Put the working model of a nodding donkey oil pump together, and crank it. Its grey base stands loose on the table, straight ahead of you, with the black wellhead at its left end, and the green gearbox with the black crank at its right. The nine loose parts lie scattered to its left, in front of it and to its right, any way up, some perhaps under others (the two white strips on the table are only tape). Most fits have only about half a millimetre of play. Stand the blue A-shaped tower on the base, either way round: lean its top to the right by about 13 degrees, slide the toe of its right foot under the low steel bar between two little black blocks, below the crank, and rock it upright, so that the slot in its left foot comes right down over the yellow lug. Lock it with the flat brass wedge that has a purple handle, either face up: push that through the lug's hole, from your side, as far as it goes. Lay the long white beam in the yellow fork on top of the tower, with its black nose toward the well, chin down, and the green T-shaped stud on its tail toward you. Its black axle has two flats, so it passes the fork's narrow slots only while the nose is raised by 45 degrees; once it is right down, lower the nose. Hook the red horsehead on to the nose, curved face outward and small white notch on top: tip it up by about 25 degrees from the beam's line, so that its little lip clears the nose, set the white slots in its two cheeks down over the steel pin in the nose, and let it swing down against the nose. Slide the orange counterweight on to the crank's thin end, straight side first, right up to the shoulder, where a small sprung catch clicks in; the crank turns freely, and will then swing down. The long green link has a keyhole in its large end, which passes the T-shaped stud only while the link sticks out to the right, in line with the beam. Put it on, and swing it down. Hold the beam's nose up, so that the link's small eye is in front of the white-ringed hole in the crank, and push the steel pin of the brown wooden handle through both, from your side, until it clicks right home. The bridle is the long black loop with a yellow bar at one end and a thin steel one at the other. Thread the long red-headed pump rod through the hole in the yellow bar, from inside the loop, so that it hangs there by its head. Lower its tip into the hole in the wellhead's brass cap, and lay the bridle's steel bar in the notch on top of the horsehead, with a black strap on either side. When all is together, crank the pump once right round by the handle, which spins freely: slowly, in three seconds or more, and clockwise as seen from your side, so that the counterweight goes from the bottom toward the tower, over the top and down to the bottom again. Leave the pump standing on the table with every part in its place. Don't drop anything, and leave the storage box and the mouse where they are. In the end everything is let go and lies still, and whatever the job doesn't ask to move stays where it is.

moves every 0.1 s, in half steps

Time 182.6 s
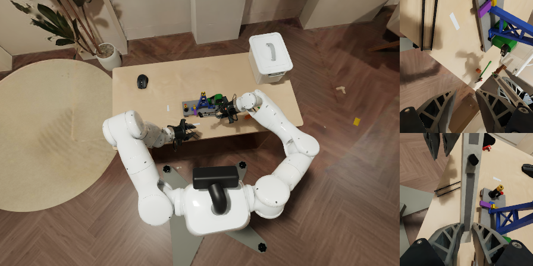C571 R522782376435576504471471591017e610725310 L497782354576555535514434574026e439671314

L513474515486492467500
L513474513484492467500
L509474512484492465500
L507474512486492465500e448542490
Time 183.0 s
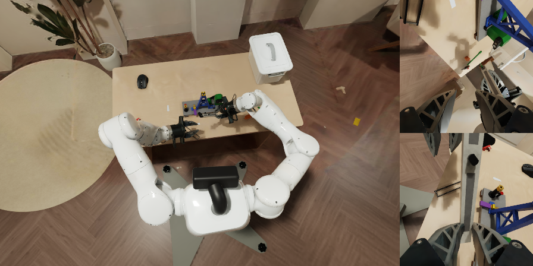C571 R522782376435576504471471591017e610725310 L500777356585541533496441581026e434676314

L503474512486492467500e443546485
L503470512486492465500
L501468512488494463500
L498472510488494465500e457550484
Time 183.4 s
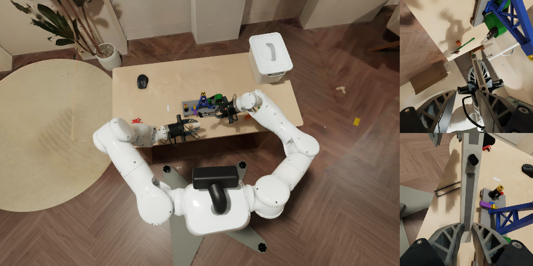C571 R522782376435576504471471591017e610725311 L501771358592520534477455586026e424686311

L496472510486494465500e436564465
L494466510486494463500
L494468508490496465500
L494472508491496470500e448572452
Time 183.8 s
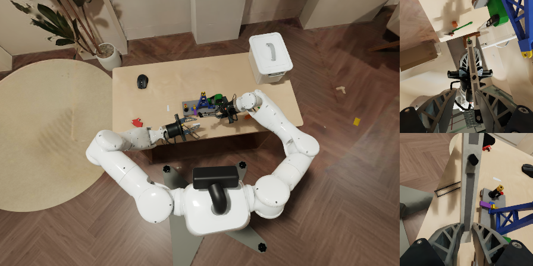C571 R522782376435576504471471591017e610725311 L500765359593501536466471589026e412698304

L494476508493496476500e462558458
L496486506497496488500
L496490504496498490500
L496486502495498486500
